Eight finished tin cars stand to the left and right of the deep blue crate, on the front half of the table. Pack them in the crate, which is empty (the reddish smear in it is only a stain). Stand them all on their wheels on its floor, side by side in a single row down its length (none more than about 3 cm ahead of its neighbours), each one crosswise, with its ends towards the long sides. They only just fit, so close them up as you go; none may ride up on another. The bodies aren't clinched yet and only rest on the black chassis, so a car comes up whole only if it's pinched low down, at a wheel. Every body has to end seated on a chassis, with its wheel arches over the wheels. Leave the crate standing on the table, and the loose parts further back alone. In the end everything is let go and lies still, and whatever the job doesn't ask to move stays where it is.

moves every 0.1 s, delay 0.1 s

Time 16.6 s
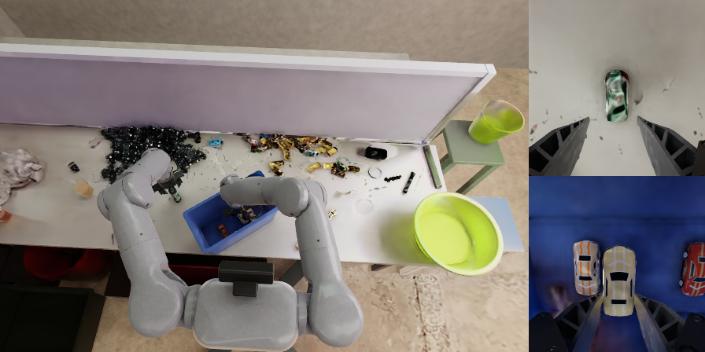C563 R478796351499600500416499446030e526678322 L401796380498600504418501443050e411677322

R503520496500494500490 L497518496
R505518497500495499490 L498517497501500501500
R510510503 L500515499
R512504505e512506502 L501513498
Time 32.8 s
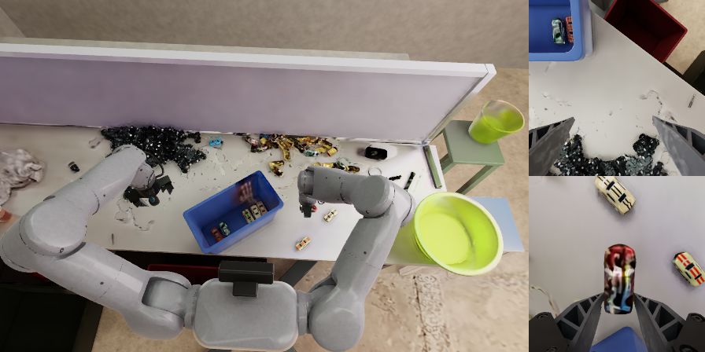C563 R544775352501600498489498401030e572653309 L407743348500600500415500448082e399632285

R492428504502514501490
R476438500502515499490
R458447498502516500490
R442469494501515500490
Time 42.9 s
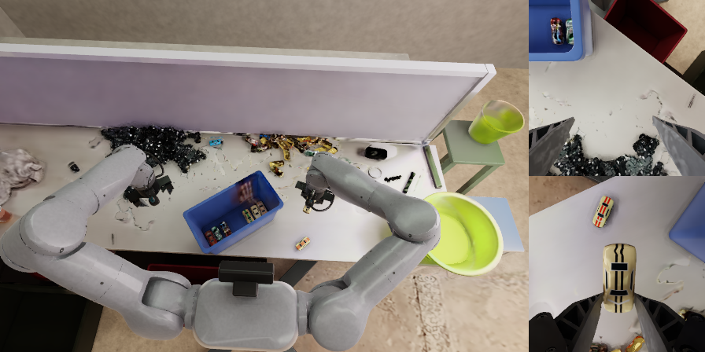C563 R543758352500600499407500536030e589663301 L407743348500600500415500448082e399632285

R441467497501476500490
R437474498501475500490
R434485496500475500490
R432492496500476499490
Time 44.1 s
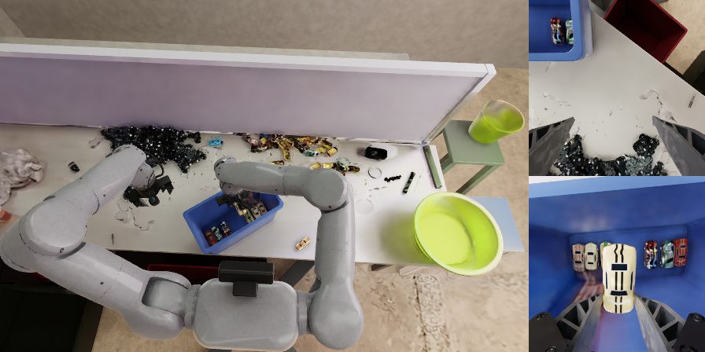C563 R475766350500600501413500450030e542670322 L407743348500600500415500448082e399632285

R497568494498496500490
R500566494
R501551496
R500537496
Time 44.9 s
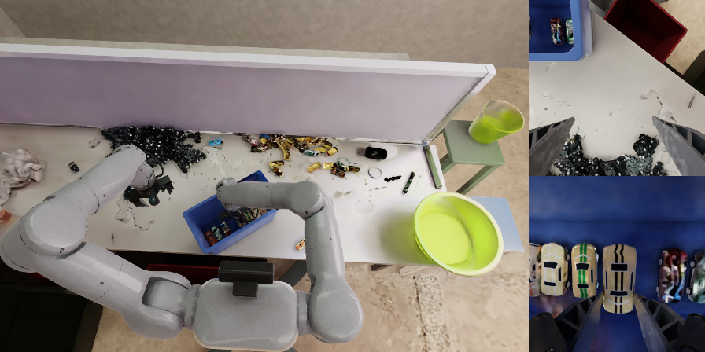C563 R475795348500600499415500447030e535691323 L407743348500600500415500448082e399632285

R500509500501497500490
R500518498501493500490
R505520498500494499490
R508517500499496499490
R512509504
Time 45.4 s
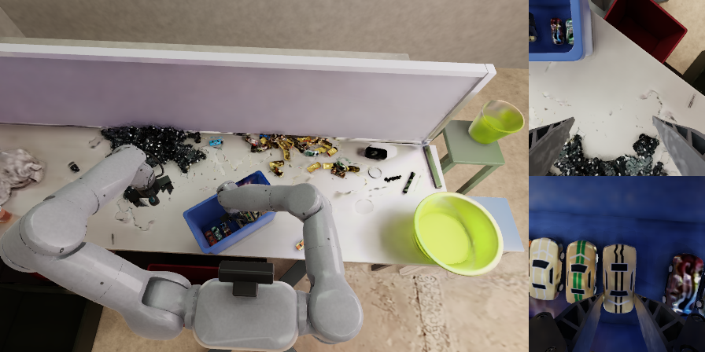C563 R476802348500600501420500440030e535693323 L407743348500600500415500448082e399632285

R514503506
R507501505500504500490e499493501
R498500502500508500490e493495500
R495499502501506499490
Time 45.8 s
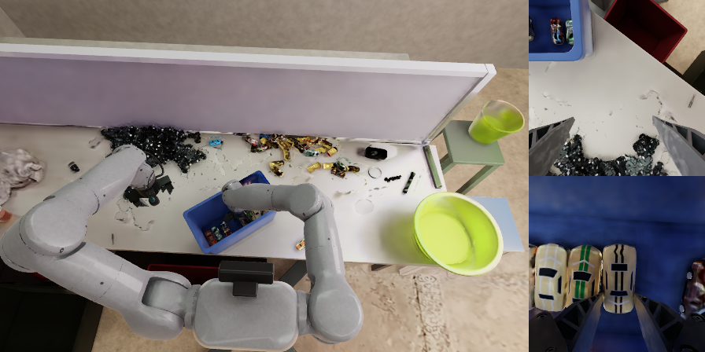C563 R478803349500600499417500445030e535693323 L407743348500600500415500448082e399632285

R496499501501503500490
R498500500500501500514
R499501499500500500508
R500501499500500500507
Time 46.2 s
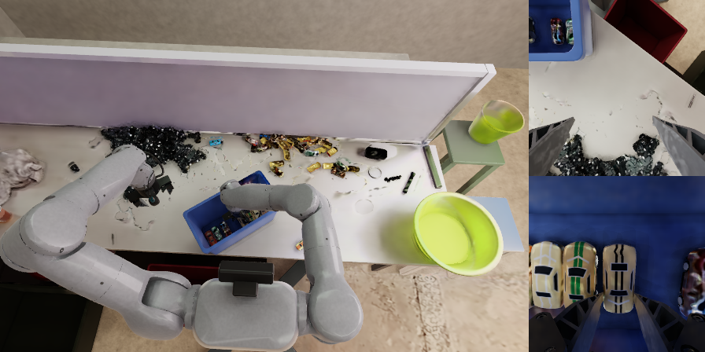C563 R477803350500600500415500447039e534693323 L407743348500600500415500448082e399632285

hold
R500489499
R500477499
R500455503
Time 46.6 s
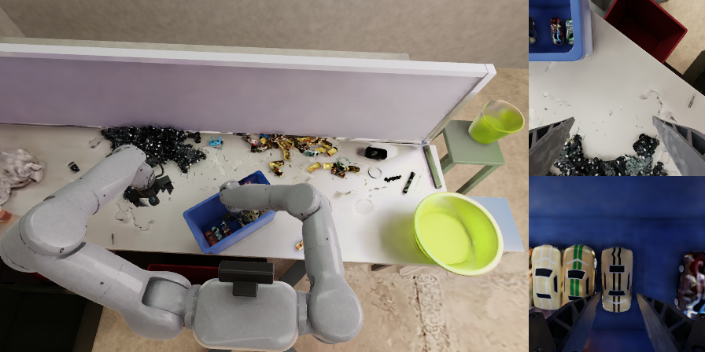C563 R477799349500600500415500447038e535689323 L407743348500600500415500448082e399632285

R501440503
R500430505501501500512e511447500
R501429505501502500512e509446496
R507429505503508500508
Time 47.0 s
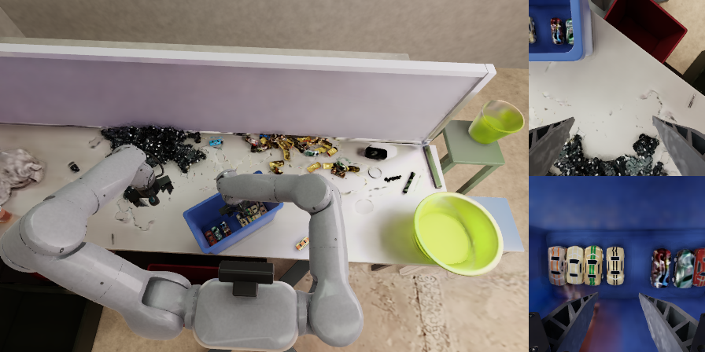C563 R477774348500600498414499449049e540673323 L407743348500600500415500448082e399632285

R512430502502514500500
R528439496502518500500
R541448491502521500500
R556468484501525500500
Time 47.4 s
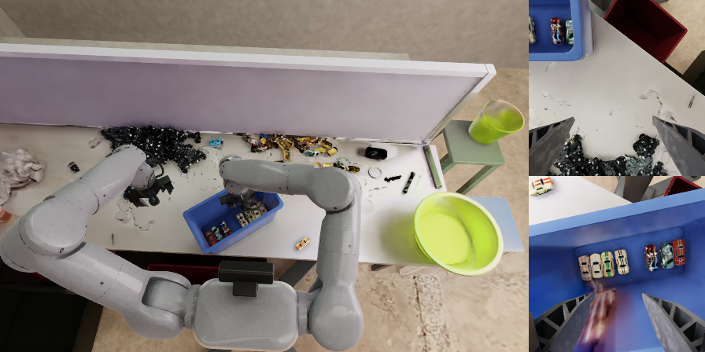C563 R484753346500600499405500468050e548657318 L407743348500600500415500448082e399632285

R563484483502527500500
R567500478500528500500
R565507478500529500500
R562519478500529500500
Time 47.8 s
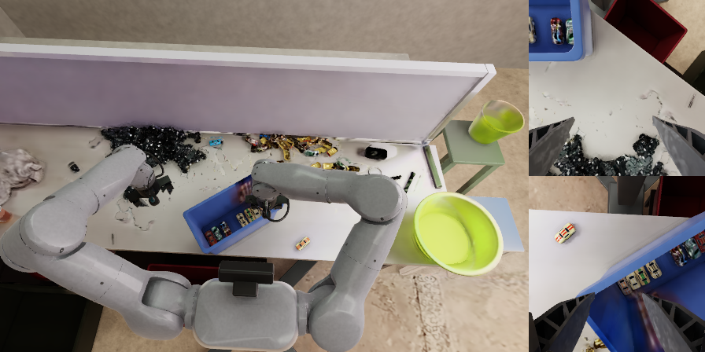C563 R511749337501600501401501512050e571651307 L407743348500600500415500448082e399632285

R559526478500529501500
R553537478499529501500e545524476
R548543480499529501500e538529479
R540553480498527501500
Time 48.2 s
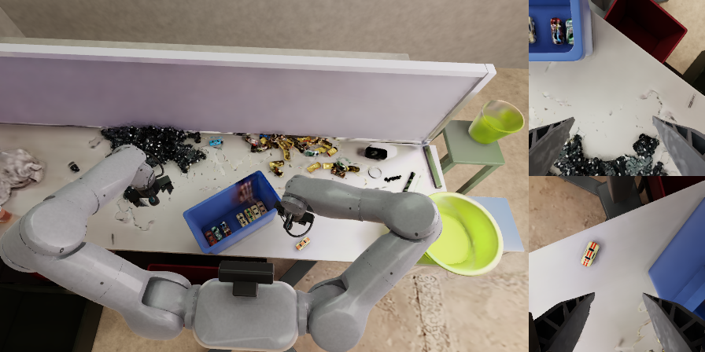C563 R533763330501600502414500551050e588657299 L407743348500600500415500448082e399632285

R535557482498525501500
R529560484498521500500
R525562487498519500500
R517550489498513500500
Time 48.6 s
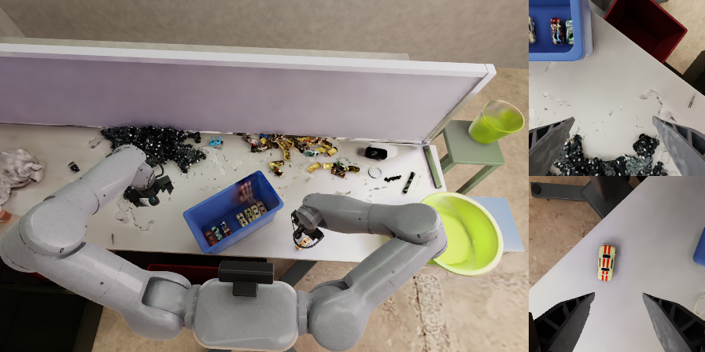C563 R544786326500600502434499575050e594668297 L407743348500600500415500448082e399632285

R512537491498508500500
R505518496499504500500
R502506497
hold
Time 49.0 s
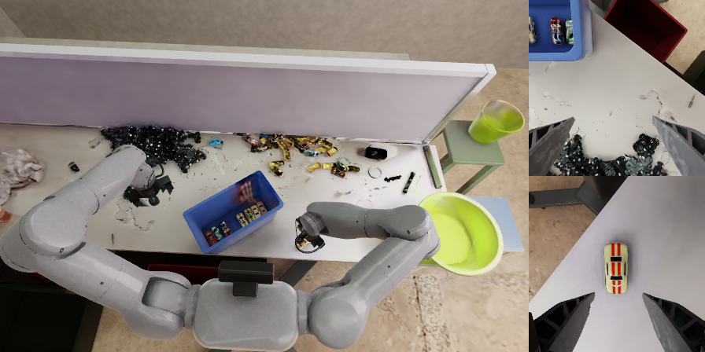C563 R547795324500600500439500580050e594675298 L407743348500600500415500448082e399632285

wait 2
R500507499
R501515498500498500500
R501518497
R501517497
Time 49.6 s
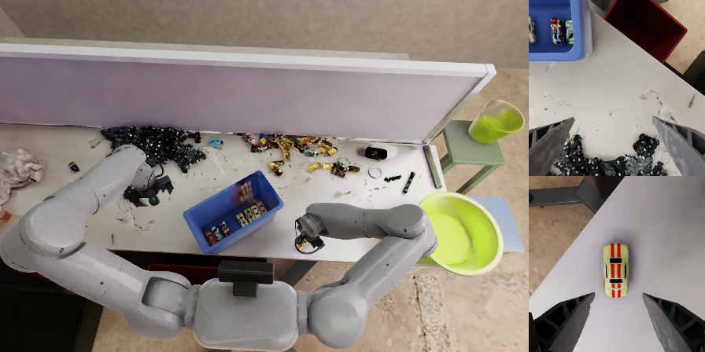C563 R547800324500600500438500579050e593677300 L407743348500600500415500448082e399632285

R501515498
R501514499
R500508499500500500460
R499504500500499500460
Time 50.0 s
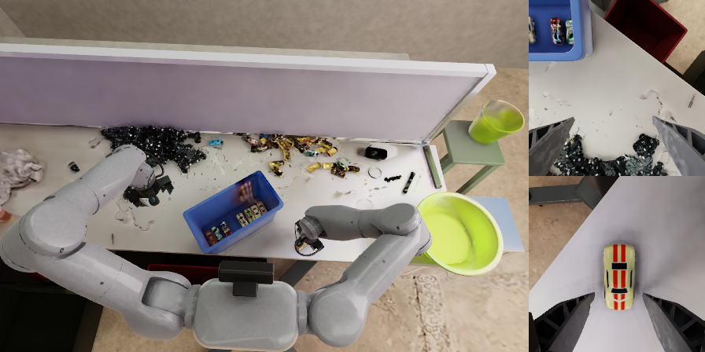C563 R548805323500600500438500579037e592680301 L407743348500600500415500448082e399632285

R499501501500499500463
R500501501500500500472
R500489500501500500472
R500477500501500500472
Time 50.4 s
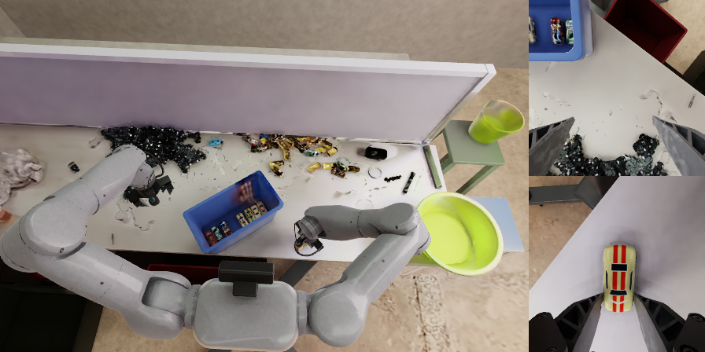C563 R548804323500600500438501579030e592679301 L407743348500600500415500448082e399632285

R493457503500498500490
R486444507501496501490
R475437512502489501490
R471437512502485501490
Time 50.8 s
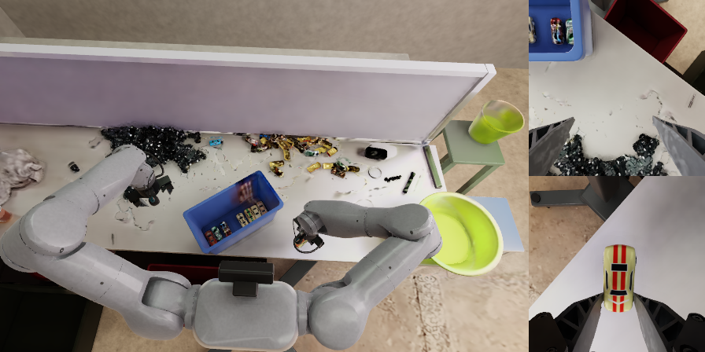C563 R544787323501600499434502575030e594671298 L407743348500600500415500448082e399632285

R468437513502481501490
R468438512502478501490
R463442514502476500490
R459446515502475500490
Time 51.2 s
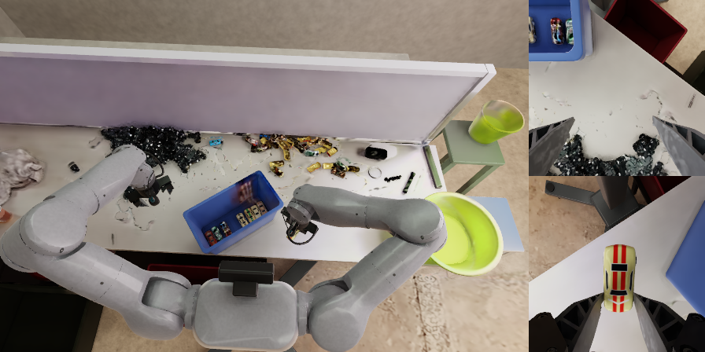C563 R529760327500600498414501551030e588657299 L407743348500600500415500448082e399632285

R450458518502473500490
R443469520502473500490
R437484518501472499490
R434494517501472499490e444505533
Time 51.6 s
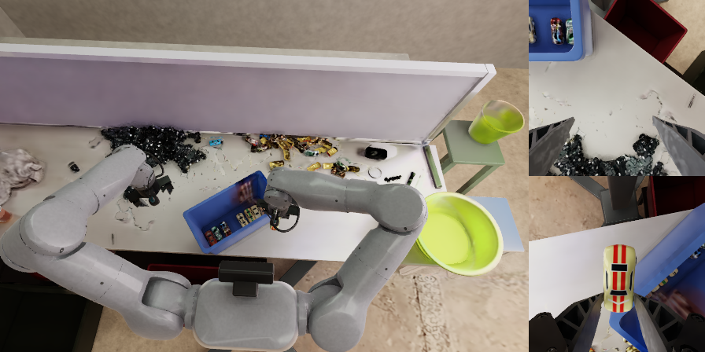C563 R508747334499600500401499515030e572651307 L407743348500600500415500448082e399632285

R433500516500473499490e442511530
R432502515499474500490
R434508516500475500490
R435513515500476500490
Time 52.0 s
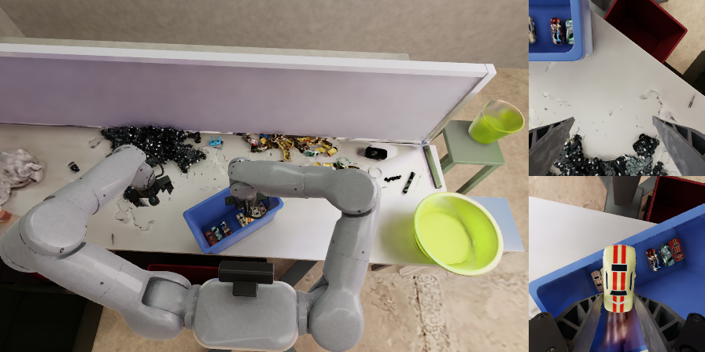C563 R482747342500600500402500478030e550656317 L407743348500600500415500448082e399632285

R454536509500478500490
R472556504500480500490
R491569497498485499490
R497570495498489499490
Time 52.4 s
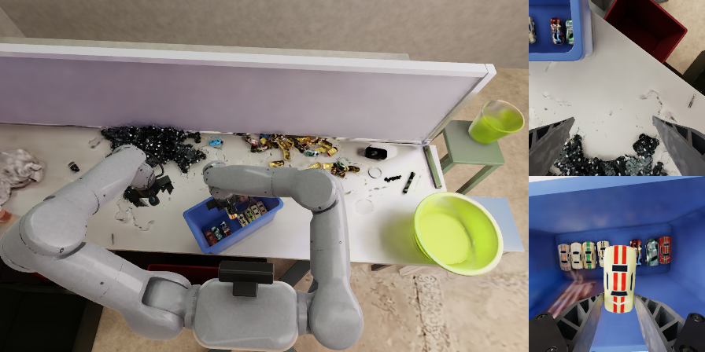C563 R468765346499600502413500451030e535668322 L407743348500600500415500448082e399632285

R501569494498495499490
R500567494
R500552496
R500538496
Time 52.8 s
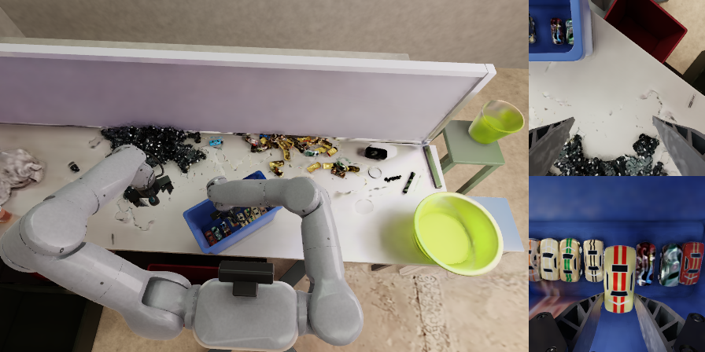C563 R468790345500600500415500447030e531683323 L407743348500600500415500448082e399632285

R500519498
R501507498
hold
hold
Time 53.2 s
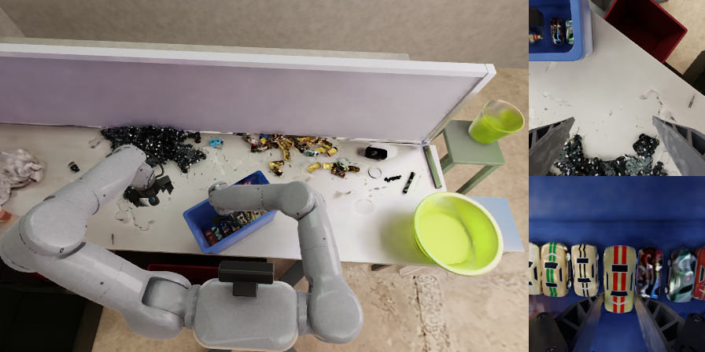C563 R468795344500600500415500448030e529689323 L407743348500600500415500448082e399632285

R501509503
R501517505
R501520501
R500518499
R500512498499499500514
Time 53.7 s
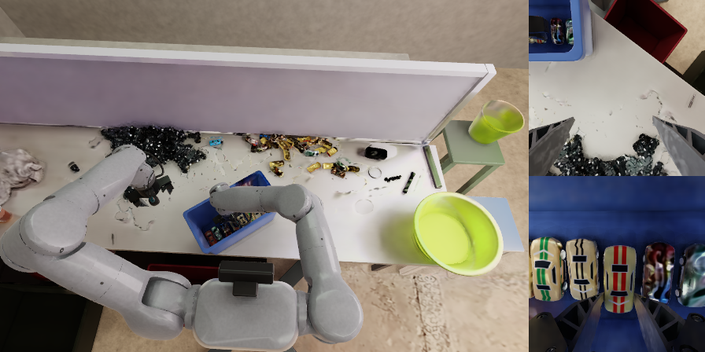C563 R468801346500600501415500448030e527692322 L407743348500600500415500448082e399632285

R501505498499499500509
R501501499500499500507
hold
R501489500
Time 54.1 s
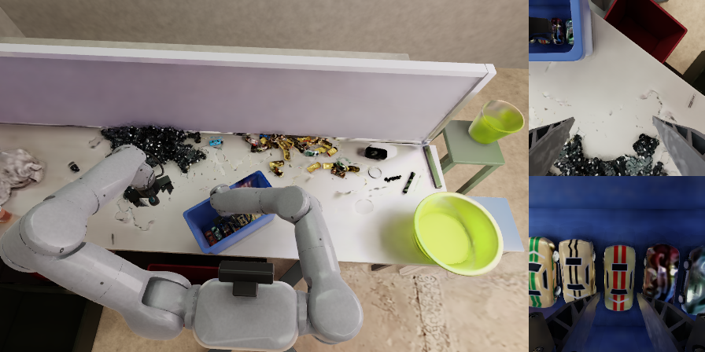C563 R468803345500600500415500447039e527693322 L407743348500600500415500448082e399632285

R501478501
R500457502
R501443502
R500433504501500500540
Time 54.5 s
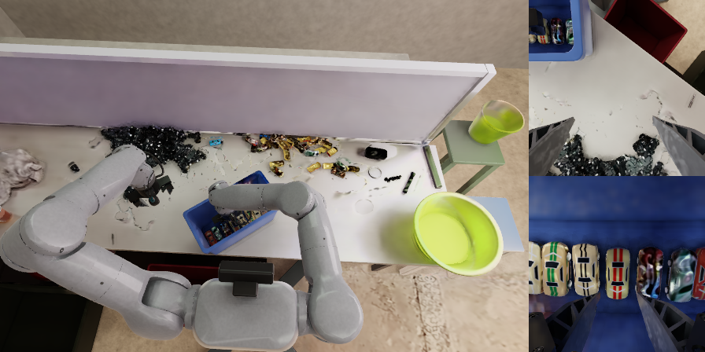C563 R468789344500600499415499447038e530684323 L407743348500600500415500448082e399632285

R501431505501500500540
R505431504502499501532
R511432504502499500512
R526439503
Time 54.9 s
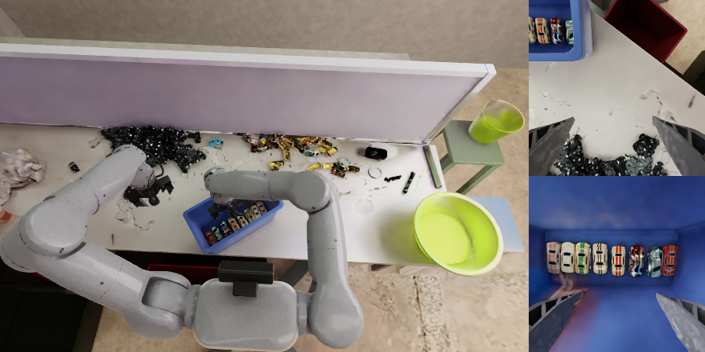C563 R469765344500600499415499447081e536669322 L407743348500600500415500448082e399632285

R538446503
R554462500
R562474499
R567485497
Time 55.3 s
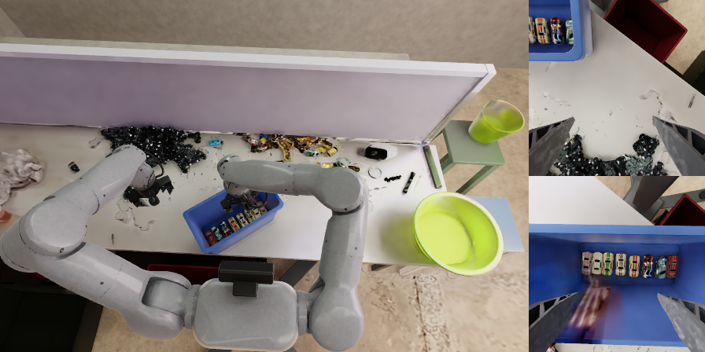C563 R489747344501600500416500446082e555655316 L407743348500600500415500448082e399632285

R568491497
R566494496
R564495496
R549495497
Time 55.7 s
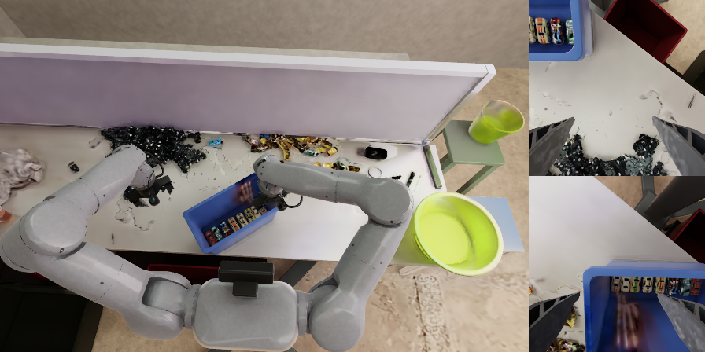C563 R515744342501600500416501446082e576655307 L407743348500600500415500448082e399632285

R535497497
R517498498
R506499499
hold
